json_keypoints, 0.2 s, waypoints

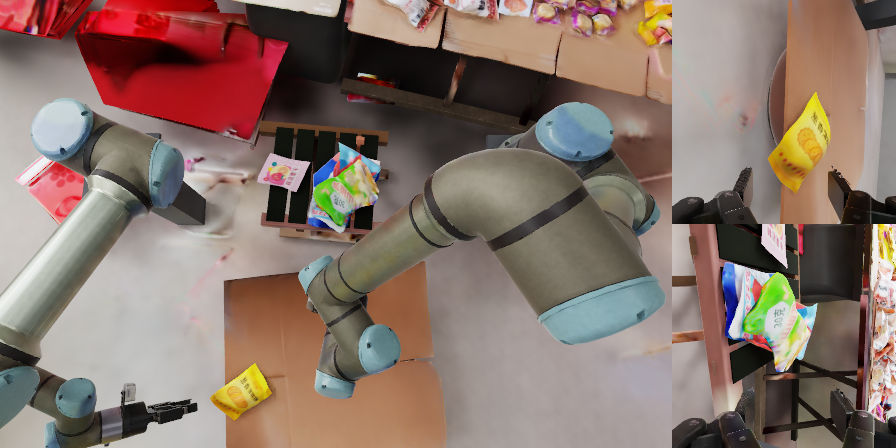R -185 -82 454, 88 -18 -44, 43 -8 90, 64. L -577 358 212, 10 -83 -55, 7 -55 83, 63. Camera -304 -23 1426, 18 -1 -98, 0 -100 1
{"right": {"points": [-291.2, -61.0, 507.0, -203.6, -79.0, 416.6, -167.3, -85.3, 492.1]}, "left": {"points": [-589.0, 456.9, 278.0, -573.9, 334.7, 246.5, -579.4, 380.5, 177.0]}}

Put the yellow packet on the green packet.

{"right": {"points": [-365.3, -240.2, 525.5, -267.2, -241.5, 444.7, -238.2, -241.4, 523.2]}, "left": {"points": [-589.5, 457.6, 278.2, -574.5, 335.2, 247.1, -579.8, 381.5, 176.7]}}
